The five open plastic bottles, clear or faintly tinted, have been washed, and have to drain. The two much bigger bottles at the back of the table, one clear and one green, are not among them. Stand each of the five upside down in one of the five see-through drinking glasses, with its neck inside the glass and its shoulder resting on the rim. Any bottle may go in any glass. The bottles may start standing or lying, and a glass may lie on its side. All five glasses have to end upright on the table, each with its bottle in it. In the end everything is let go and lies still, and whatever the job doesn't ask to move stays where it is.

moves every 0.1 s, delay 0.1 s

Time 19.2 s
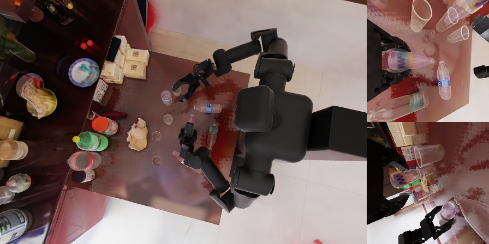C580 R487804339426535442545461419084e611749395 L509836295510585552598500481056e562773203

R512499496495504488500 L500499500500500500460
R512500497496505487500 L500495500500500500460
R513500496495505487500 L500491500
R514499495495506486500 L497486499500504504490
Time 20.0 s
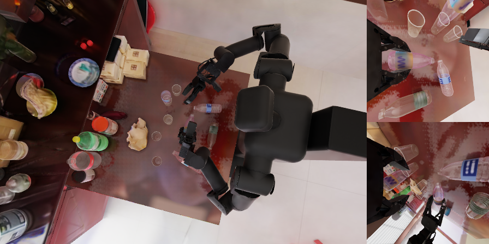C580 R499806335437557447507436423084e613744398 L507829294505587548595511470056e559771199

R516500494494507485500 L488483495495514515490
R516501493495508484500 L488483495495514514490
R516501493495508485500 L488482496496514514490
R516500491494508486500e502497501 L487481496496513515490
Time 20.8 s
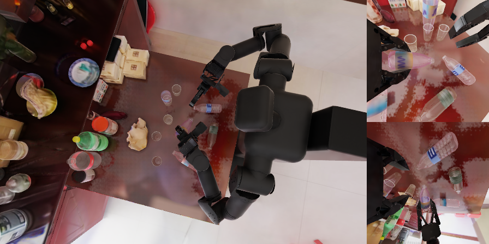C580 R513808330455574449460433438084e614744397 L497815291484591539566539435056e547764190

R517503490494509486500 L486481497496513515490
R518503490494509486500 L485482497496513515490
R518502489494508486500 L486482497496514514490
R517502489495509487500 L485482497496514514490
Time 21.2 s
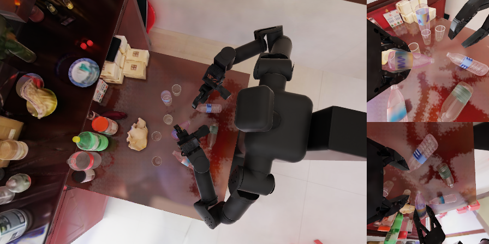C580 R520809326465578448439439450084e617746395 L491808290473589537543546422056e541759186

R517503489495509487500 L484482497496513515490
R518503488494509487500 L484483498496513515490
R517503489494509488500 L485484498495513515490
R517503489494509488500 L484484497495513515490
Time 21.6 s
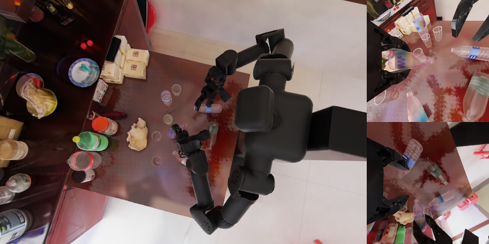C580 R527811322473580447423449463084e620747392 L485802289462584538517547413056e537754183

R517504489494509488500 L484485498496513514490
R516504489494509488500 L482486497496513515490
R516504489494509488500 L483487497496513515490
R514504490494509490500 L485490496495512513490
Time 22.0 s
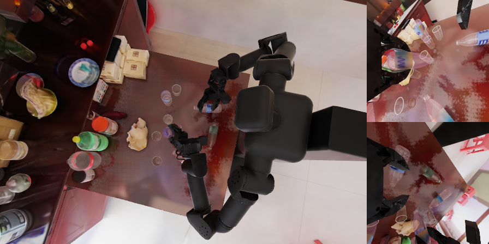C580 R533813318479580443411461477084e625749388 L479796289453577542490543410056e533748179

R513504490495508491500 L485492496496510511490
R513504492495507492500 L485492497497509511490
R512503491495507492500 L486493497496510511490
R511504493495507492500 L487495497496510510490
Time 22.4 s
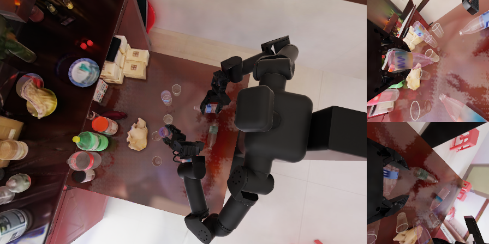C580 R539815315483578440405471490084e629750384 L473793288447571546470535411056e531743177

R511504492495507492500 L485495496496509511490
R512506492495508491500 L483496495496511512490
R513507490493509491500 L482496496495512513490
R514508489493509491500 L480497494495512514490
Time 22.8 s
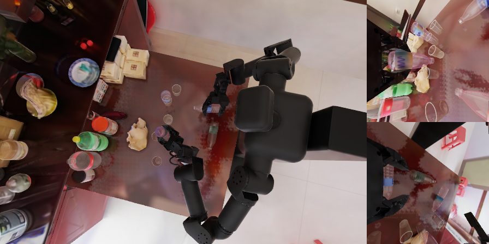C580 R543816311485575436402482502084e632751380 L467791288443564552451524416056e529740175

R512509492494509492500 L483498496496511512490
R508505495496506494500 L488501494497507508490
R507505497497505495500 L490501496498506506490
R505504497497505496500 L491502497497505506490
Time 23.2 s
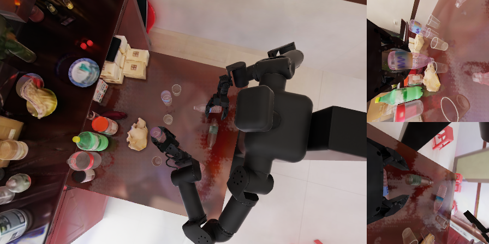C580 R547819308486572432401492512084e636751376 L461790287441557557437511424056e529737173

R505504497497504497500 L492502497497504505490
R503503498498503497500 L495501499499504504490
R502502500499502498500 L497501498499502502490
R502502499499502499500 L497502497499502502490
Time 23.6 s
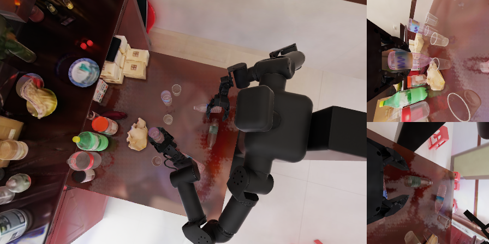C580 R549820307485570430402496517084e638751374 L458790286441555559432505427056e529736173

R503502499498502498500 L496502498499503503490
R503502498498503498500 L495502497498503503490
R502503499498503498500 L496502498498503502490
R502502500 L497501498
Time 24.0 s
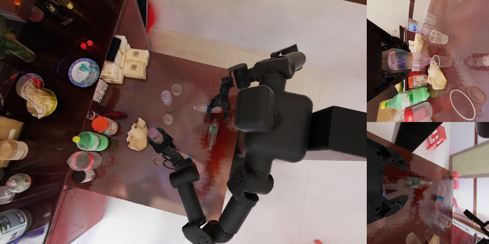C580 R550821306485568429402499520084e639751373 L457790286441553561429501430056e529736173

L498501498
hold
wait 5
R499501498 L501501499
R499503497 L502501498
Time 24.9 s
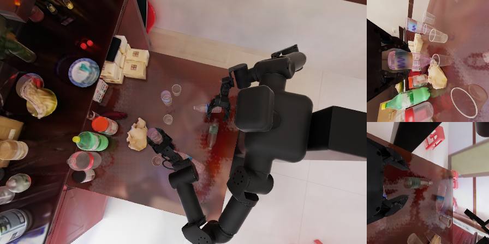C580 R550822306485568428402500521084e639751372 L456790286441553561428500431056e529735173

R499503496 L503502498
R499503496 L504502498
R498504496 L504503499
R499504497 L504502499
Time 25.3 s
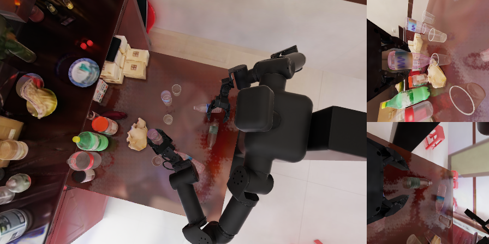C580 R550823304485568428402500521084e639752372 L456791284441553561428499431056e529735172

R499503497 L503503500
R499503496 L502505500
R498503496 L502505501
R498504497 L502506501
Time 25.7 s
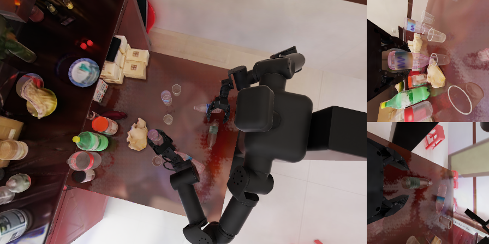C580 R550824303485568428402500521084e638753371 L457792284441553561428499431056e530735172

R498504497 L501506502
R499504496 L501506501
R499503496 L502505501
R499503496 L502505501
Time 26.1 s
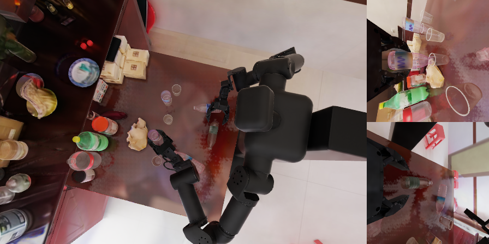C580 R549825302485568428402500521084e638754370 L456794284441553561428499431056e530736172

R498503497 L502505501
R499502498 L501506501
L501506502
L502506502
